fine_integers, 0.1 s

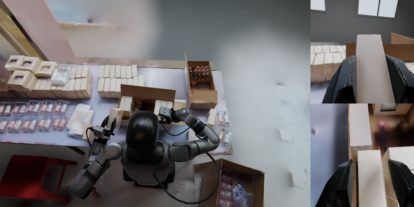R 227 -43 117, 8 76 -65, 99 -10 0, 41. L 164 199 225, 95 -25 15, -27 -96 10, 33. Camera -167 -37 1058, 46 2 -89, 7 -100 1
22718,-4287,11665,-18054,-16332,-8343,4114,16358,19856,22537,18771,-1525,21664,3339

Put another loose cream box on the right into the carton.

22835,-6560,12967,-20203,-14057,-9592,4094,20542,16652,23371,18081,-1556,21826,0
